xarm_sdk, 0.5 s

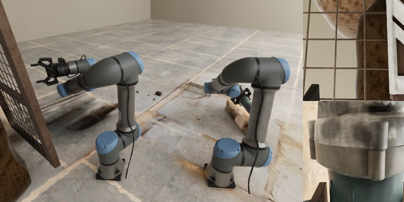R 556 -597 169, 16 -65 -75, 10 -74 66, 71. L 150 698 524, -54 84 0, -1 -1 -100, 87. Camera -706 17 900, 86 6 -51, 8 -100 0
right.set_servo_cartesian([556.0, -597.5, 168.6, 138.3, -3.3, 10.4])
right.set_gripper_position(690)
left.set_servo_cartesian([150.0, 697.9, 523.6, -90.2, 0.6, 32.4])
left.set_gripper_position(842)

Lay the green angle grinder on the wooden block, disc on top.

right.set_servo_cartesian([559.7, -604.7, 159.4, 136.1, -3.2, 10.1])
right.set_gripper_position(301)
left.set_servo_cartesian([150.1, 697.9, 523.5, -90.2, 0.5, 32.4])
left.set_gripper_position(846)
